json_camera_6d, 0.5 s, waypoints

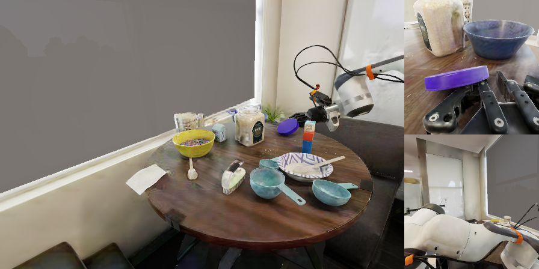R 395 -50 941, -94 28 20, 9 -38 92, 22. Camera 374, -9 -92 -38
{"arm": {"position": [0.395, -0.050, 0.941], "rotation": [-0.334, -0.883, -0.328, 0.085, -0.375, 0.923], "gripper": 0.022}}

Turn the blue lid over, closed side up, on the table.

{"arm": {"position": [0.403, -0.043, 0.942], "rotation": [-0.599, -0.759, -0.255, 0.085, -0.377, 0.922], "gripper": 0.022}}
